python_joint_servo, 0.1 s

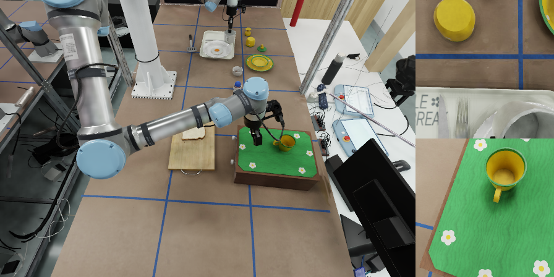R joints 76 -81 102 -81 136 17, 572 -584 259, 16 12 -98, 24 -97 -8, 87. L joints -59 -97 -100 -109 -133 -47, 496 475 139, -1 -14 -99, -1 -99 14, 8. Camera 400 -1124 1003, -2 57 -82, 100 5 0
right.servo_j([1.334, -1.419, 1.781, -1.420, 2.371, 0.297])
right.gripper.move(0.087)
left.servo_j([-1.023, -1.689, -1.748, -1.903, -2.323, -0.823])
left.gripper.move(0.008)

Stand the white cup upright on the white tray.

left.servo_j([-1.148, -1.567, -1.670, -1.999, -2.391, -0.682])
left.gripper.move(0.000)
